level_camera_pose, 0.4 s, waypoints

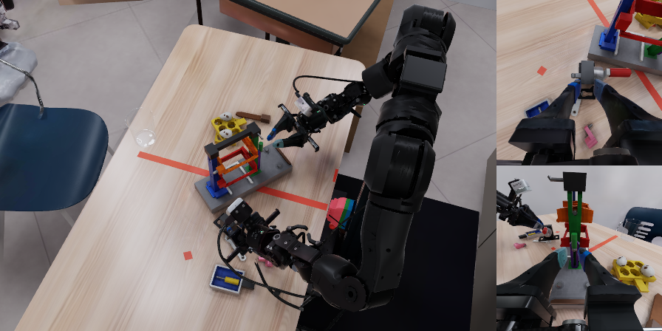R 66 1036 743, -85 2 -53, -53 -2 85, 18. L -29 1069 517, -54 62 57, 70 -4 71, 20. Camera 1151, 0 84 54, 100 0 0
R517759436415502447447498585018 L493767379446562557570496571020

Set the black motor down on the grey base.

R517759436415501447447497585018 L512770392460564565585499553000
